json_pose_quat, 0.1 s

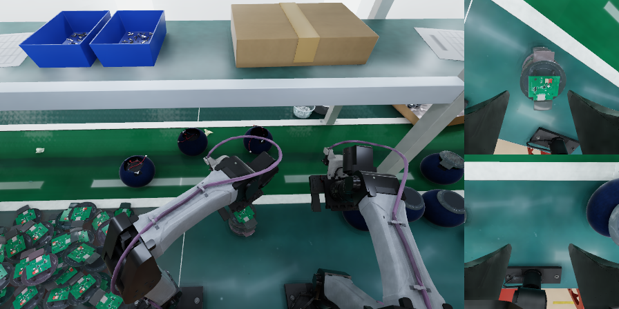R 218 -258 173, 43 0 -90, 1 -100 0, 86. L 233 17 172, 43 14 -89, 53 -84 12, 86. Camera -83 44 799, 63 -2 -77, -3 -100 0
{"right": {"position": [0.218, -0.258, 0.173], "rotation": [0.000, -0.975, -0.004, -0.222], "gripper": 0.086}, "left": {"position": [0.233, 0.017, 0.172], "rotation": [0.006, -0.930, -0.283, -0.235], "gripper": 0.086}}

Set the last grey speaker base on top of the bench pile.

{"right": {"gripper": 0.087}, "left": {"position": [0.229, 0.050, 0.169], "rotation": [0.028, -0.915, -0.333, -0.226], "gripper": 0.087}}
